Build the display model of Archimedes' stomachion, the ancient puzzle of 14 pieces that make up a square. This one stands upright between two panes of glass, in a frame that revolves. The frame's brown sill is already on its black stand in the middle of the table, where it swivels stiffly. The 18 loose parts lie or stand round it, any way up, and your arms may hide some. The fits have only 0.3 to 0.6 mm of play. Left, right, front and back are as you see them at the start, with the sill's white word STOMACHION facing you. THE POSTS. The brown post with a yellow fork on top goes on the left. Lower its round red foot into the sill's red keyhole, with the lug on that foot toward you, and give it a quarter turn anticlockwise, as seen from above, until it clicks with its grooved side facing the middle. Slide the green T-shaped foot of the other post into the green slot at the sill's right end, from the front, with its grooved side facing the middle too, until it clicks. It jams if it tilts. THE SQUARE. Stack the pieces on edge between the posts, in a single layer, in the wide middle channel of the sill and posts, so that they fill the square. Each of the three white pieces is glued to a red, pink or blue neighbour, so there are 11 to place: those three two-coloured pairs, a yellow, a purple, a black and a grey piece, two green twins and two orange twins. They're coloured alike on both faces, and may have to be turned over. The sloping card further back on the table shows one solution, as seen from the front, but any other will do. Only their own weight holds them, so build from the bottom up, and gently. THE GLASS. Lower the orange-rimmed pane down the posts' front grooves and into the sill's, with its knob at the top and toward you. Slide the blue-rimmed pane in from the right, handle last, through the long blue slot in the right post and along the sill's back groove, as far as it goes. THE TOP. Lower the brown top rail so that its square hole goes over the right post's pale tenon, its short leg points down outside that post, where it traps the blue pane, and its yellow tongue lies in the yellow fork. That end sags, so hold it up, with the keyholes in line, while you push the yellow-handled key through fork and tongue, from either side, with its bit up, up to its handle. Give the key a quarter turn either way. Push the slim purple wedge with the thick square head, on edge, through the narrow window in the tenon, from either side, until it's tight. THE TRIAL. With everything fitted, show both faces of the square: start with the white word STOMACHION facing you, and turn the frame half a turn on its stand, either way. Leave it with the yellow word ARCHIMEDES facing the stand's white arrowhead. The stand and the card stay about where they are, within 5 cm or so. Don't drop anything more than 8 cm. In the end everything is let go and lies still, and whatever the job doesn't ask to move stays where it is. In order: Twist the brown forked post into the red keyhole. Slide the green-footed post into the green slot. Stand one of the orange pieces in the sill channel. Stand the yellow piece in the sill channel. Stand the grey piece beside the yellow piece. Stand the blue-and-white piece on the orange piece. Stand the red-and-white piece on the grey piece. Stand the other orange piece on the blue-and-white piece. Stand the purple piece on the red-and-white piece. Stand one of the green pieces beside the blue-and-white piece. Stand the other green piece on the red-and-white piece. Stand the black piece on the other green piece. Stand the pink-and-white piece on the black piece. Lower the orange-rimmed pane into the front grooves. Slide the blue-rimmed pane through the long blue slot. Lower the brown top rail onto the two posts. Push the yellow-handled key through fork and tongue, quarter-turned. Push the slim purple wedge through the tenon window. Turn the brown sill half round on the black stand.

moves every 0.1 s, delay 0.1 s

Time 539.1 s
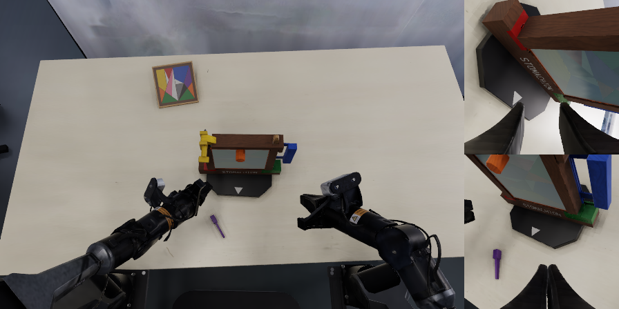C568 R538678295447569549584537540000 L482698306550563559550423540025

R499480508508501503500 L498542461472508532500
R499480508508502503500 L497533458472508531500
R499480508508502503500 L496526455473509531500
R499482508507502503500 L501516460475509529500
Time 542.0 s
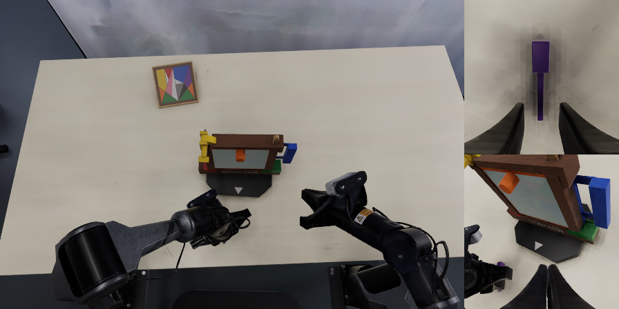C568 R538673297445563554583536542000 L491723283499600502587500550025

L499512499
L499508499
L499505499
L499503499500499499475
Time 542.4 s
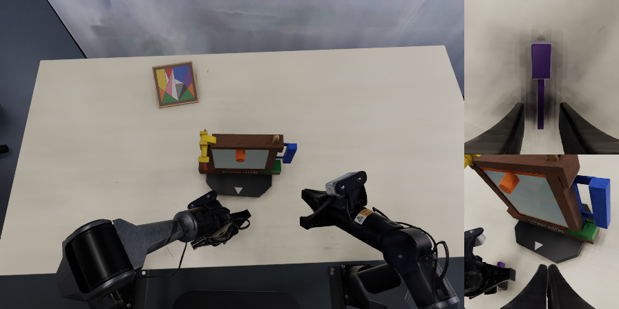C568 R538673297445563554583536542000 L491725283499600502587500550025

L499503499500499499475
L499503499500499499488
L499503499
L499502499
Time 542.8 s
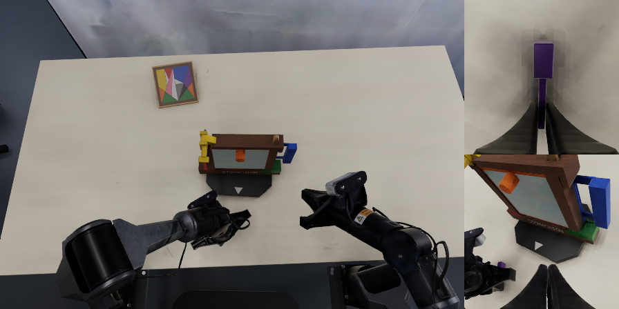C568 R538673297445563554583536542000 L491725283500600502587499550004

L499503499
L498503499
L499502499
L499502499
L499503499
L498503499
L499503499
L499502499
L499502499
R510506509500506497500 L499494500500501500497
R520512517499512495500 L499486500
R532517530501520493500 L502485501502505498497
R540521538503525491500 L506485502503509495497
R540519544508525492514 L512488504506515492497
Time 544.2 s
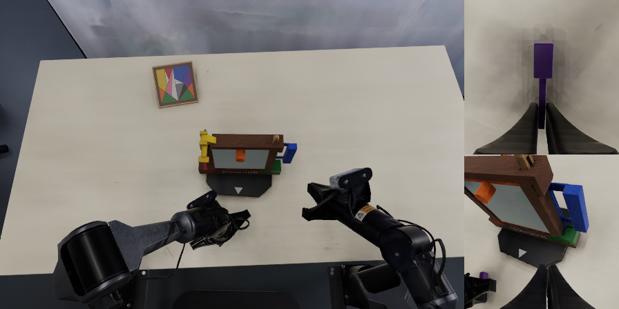C568 R544675302455565562589532531000 L491724283501600502587498548004

R536513547513523493507 L515490506508518490497
R516506542516513498511 L518491507511523487497
R498502537517504503507 L521491508514526485497
R472504521513492509517 L523489508517529484497
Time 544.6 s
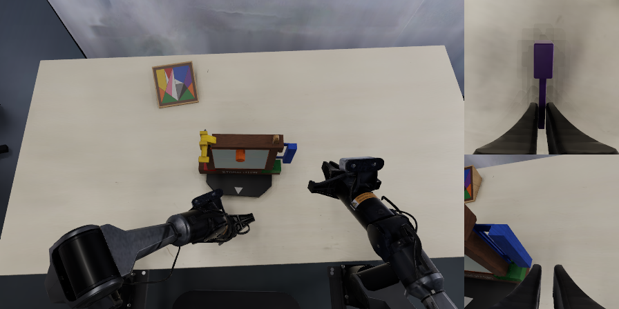C568 R554678317475557578596525512011 L495722284511599508595487529004

R463506511510489510512 L524488509520531484497
R464508501504486511506 L518489507515521488497
R457515487497480513511 L517487507516521489497
R446522473491473516511 L518484508519522488497
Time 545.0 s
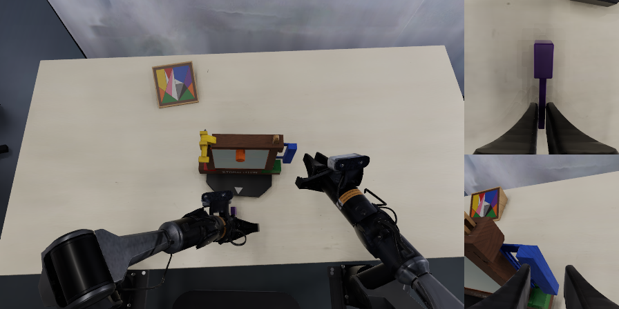C568 R544678321463545582592532524027 L500720286528594519596472497004

R440531458483469517506 L519480509524527488497
R442535447478469516500 L520477510527528487497
R457532448477475512500 L518475510529527488497
R467528450478480509500 L516473509531527489497
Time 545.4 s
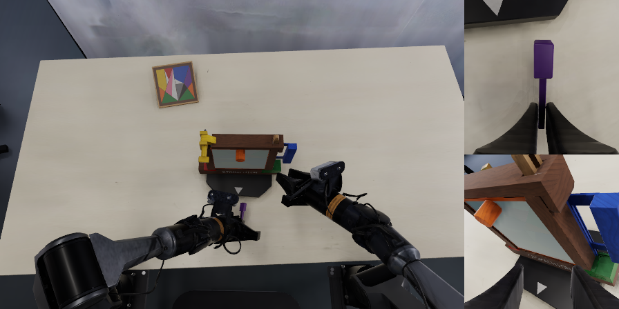C568 R528686310435547560575551542035 L505717288544585530588467466004

R476524456481484506500 L513473509529523491497
R482521461483486504500 L511473508527518492497
R489515473488491502500 L509475507522514493497
R494511482492494501500 L507477506520512494497
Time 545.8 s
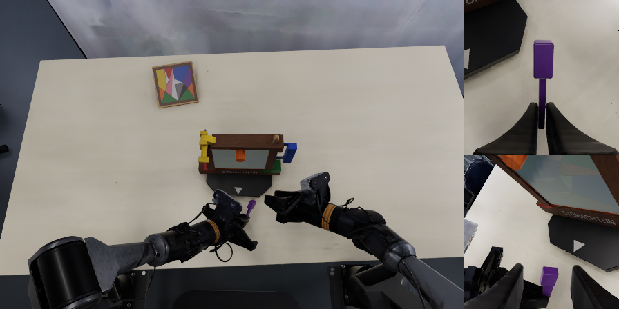C568 R521691299424551540565564542035 L508711290558572539573476436004

R497509489495497500500 L505482504513507495497
R498508491496497500500 L504487502508504496497
R498508491496498500500 L504490501504502497497
R499508492496498500500 L503491501502501497497
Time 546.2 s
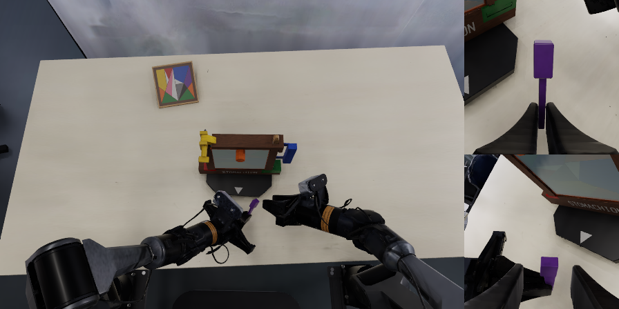C568 R521692297422551537563565542035 L509709291563566542567482428004

R499506494497498499500 L503491502502500497497
R499503496 L503491501502500497497
R500501498 L502493501
R500500499 L502495501
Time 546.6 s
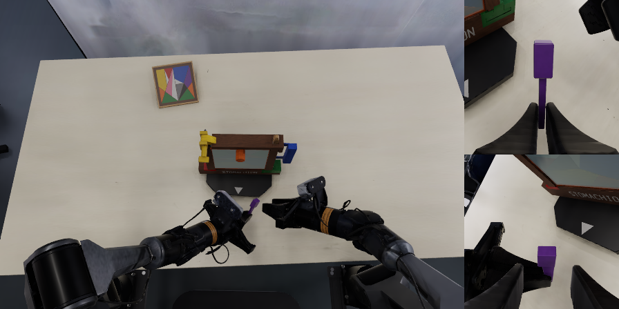C568 R520694295422553534563566541035 L509707292564564543567482428004

L501498501
hold
hold
R494503502
R489506504502500500500
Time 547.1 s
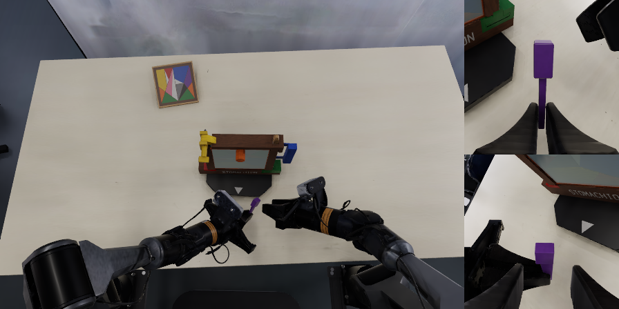C568 R520694294422553533563566541035 L509707292564563543566482427004

R491505505
R493506508503502499500
R494506508502502498500
R493507507
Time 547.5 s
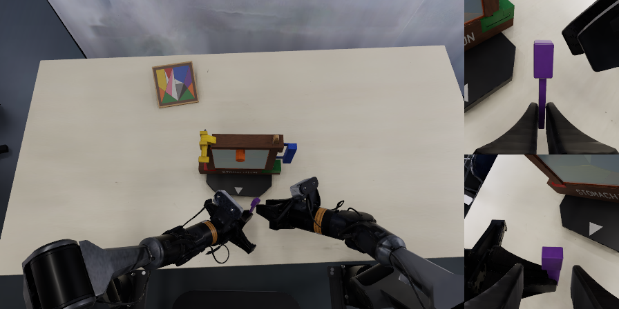C568 R516695295421552533562566543035 L509707292564563543566482427004

R495505507
R495504508
R494503509
R493503509
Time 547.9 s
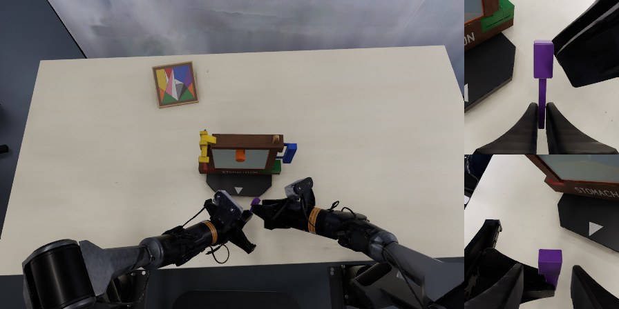C568 R514698295422553533563565542035 L509707292564563543566482427004

R494502508
R496501507502501500464
R498500505502501500464
R499498505502501500479
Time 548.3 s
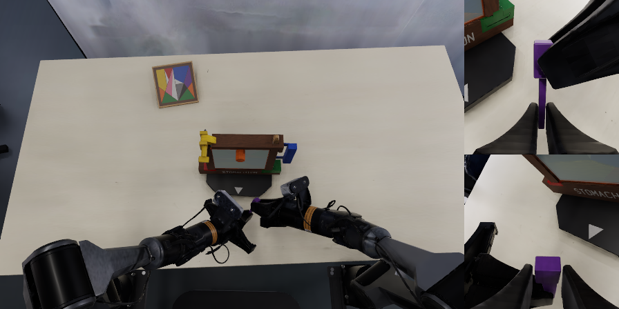C568 R513699297423554534563565542019 L509707292564563543567482427004

R499498504501501500483
R499498504501501500483
R499498504501501501483
R499498504
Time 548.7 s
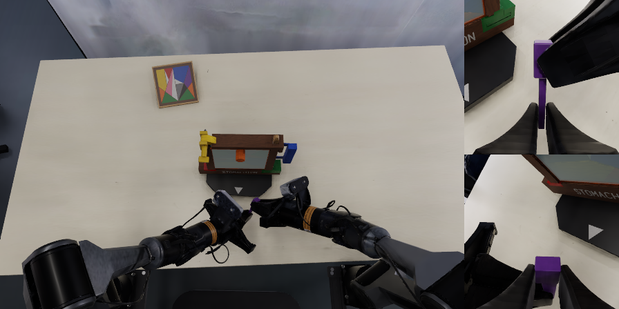C568 R513699297423554534563565542017 L509707292564563544567482428004

R499498503
R499498502
R499498502
R499498502
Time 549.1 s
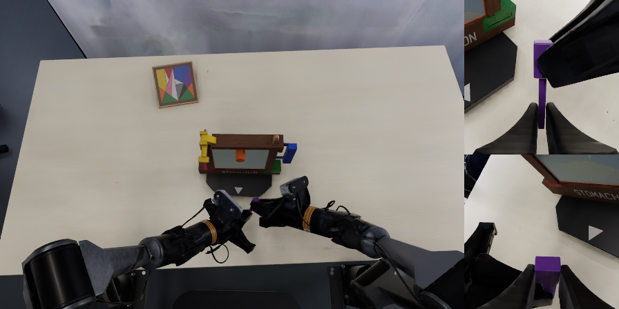C568 R513699297423553534563565543017 L509707292564563544567483428004

R499498501
R499498501
R500498501
R500498501
R500498501
R500498501
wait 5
L500500499
L499501500
L499501500500500500519
L499501500500500500519
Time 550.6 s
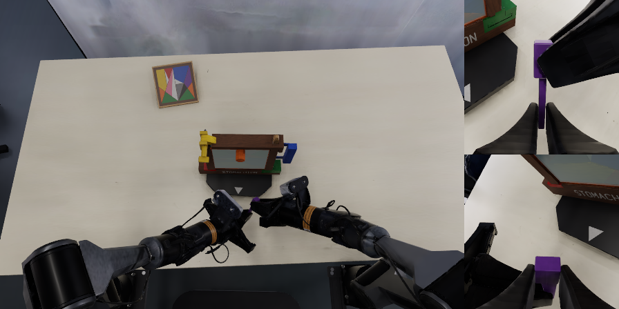C568 R513699297423553534563565543018 L509707292564563544567482428006

L499501500500500500513
R501504496 L497502502
R501504496 L497502502
R501504496 L497502502
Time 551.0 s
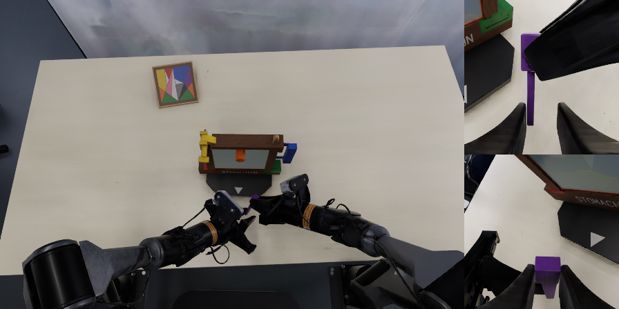C568 R512698298422552535563565542018 L510706292565562544566482427022

R501504496 L492497499
R501503497 L487492496
R501503498 L484486496500498502500
R501503498 L483483496500498503500
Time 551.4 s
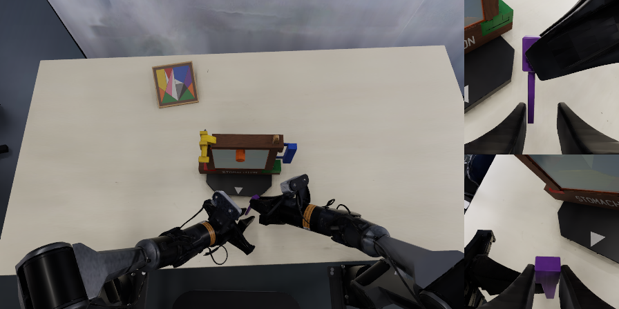C568 R512698298422552535563566542018 L509704291566561544566482427022

R501503498 L487477501500498503500
R501503499 L491472503
R501502500 L500461511499500499500
L506452519500501497500
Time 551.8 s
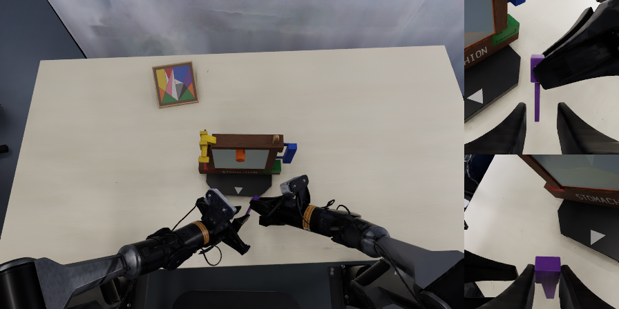C568 R512698298422552535563565543018 L506695291564562545567484427022

R500490509500504504490 L507445525501502496500
R500479517501507509490 L506442527502503496500
R499462528502511516490 L505441527504505496500
R498446537504514521490 L506442526505507496500
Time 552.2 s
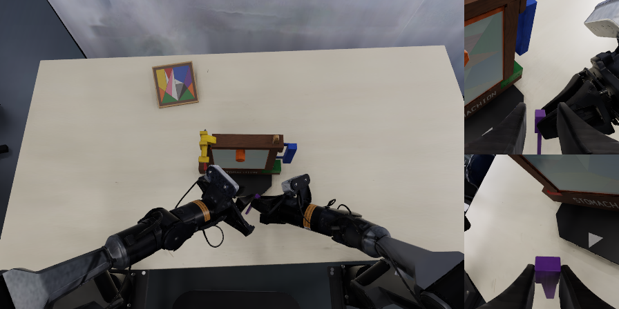C568 R513697300422550538563567540018 L508677300568557546565483426022

R500433541506515526490 L506448525506508496500
R503428541507516528490 L506454523506508496500
R508425538508515529490 L505465519505507497500
R512422536508514528490 L505474516504506498500
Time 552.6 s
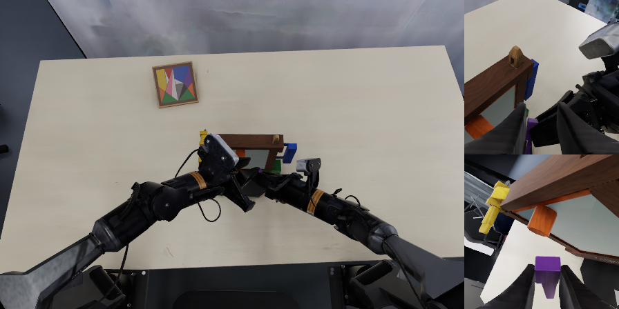C568 R513679312420529553551580533018 L510660310574549547559487420022

R518421532509513529490 L504487509501504499500
R522421528509513529490 L503495503499503499500
R531424523509513530490
R538427521508513531490 L501502499
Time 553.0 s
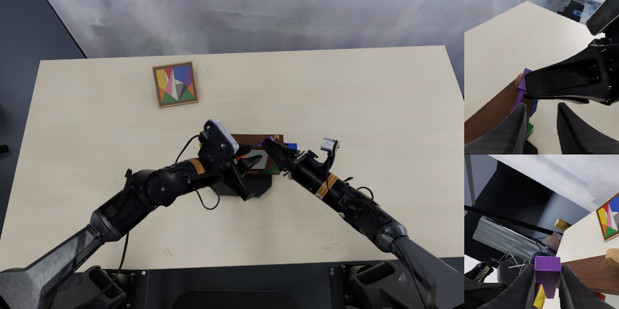C568 R518657323426502567531589532018 L511654313576546546556489418022

R548455517500514529490 L501501499
R554482513493514526490 L501502499
R547518506485512519490
R537544500480509513490
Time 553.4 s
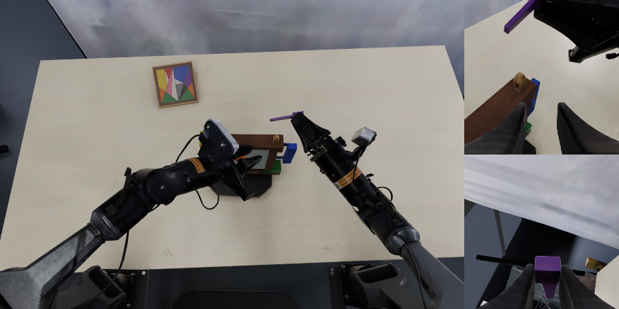C568 R533646329441485579510596526018 L511655313576547545555488418022

R526551495480506509490
R519550493482505507490
R509542495488503505490
R502535496494501503490
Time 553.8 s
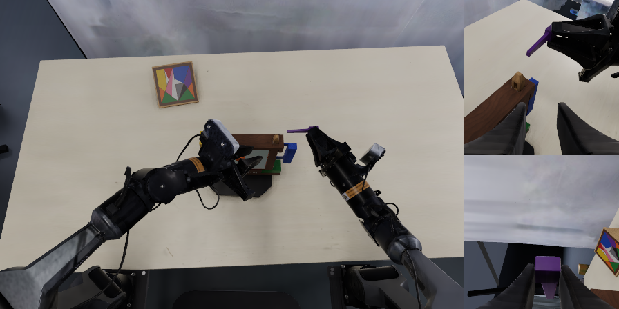C568 R543663328449499586503600502018 L511655313577547544555487418022

R495520499
R489507501
R491499502
R496498502
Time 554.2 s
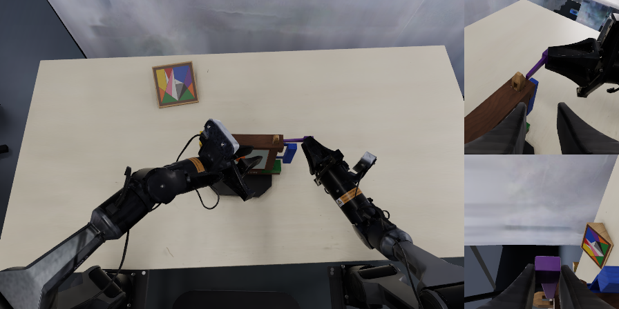C568 R541670327450503586501600498018 L511655313577547544555487418022

R499498502
R499498501
R499498501
R499498501
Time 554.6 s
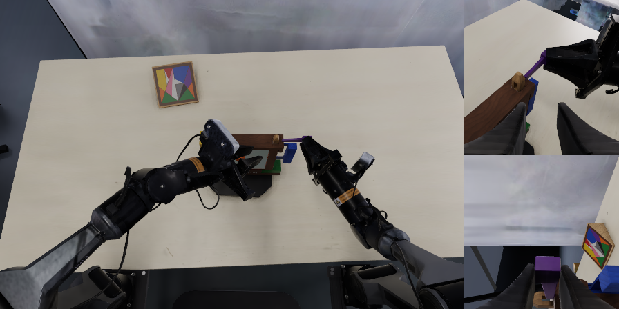C568 R541670327450502587501600498018 L511655313577547544555487418022

R500498501
R500498501
hold
hold
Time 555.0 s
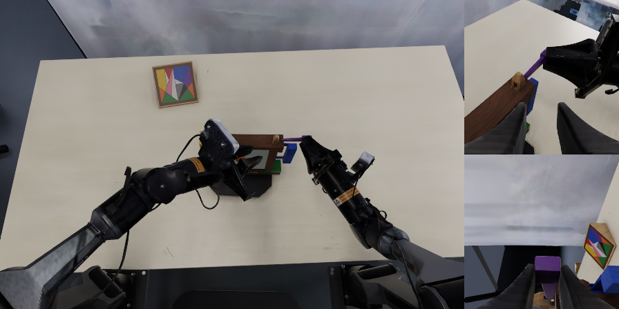C568 R541670328450501587501600499018 L511655313577547544555487418022

hold
R498500500500500500490
R497501500499501501490
R497500500
R498501501499502501490
R498501501
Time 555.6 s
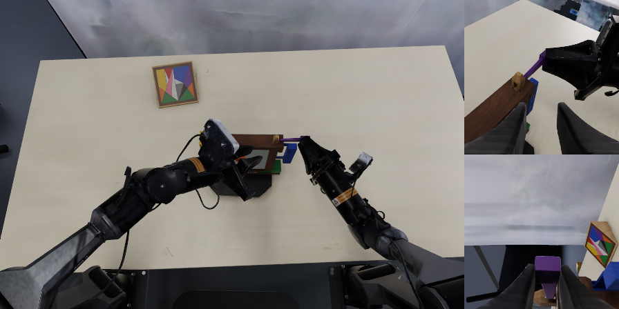C568 R540670327450501587499600499018 L511655313577547544555487418022

R498501502
R498502502
R497502502
R496502501
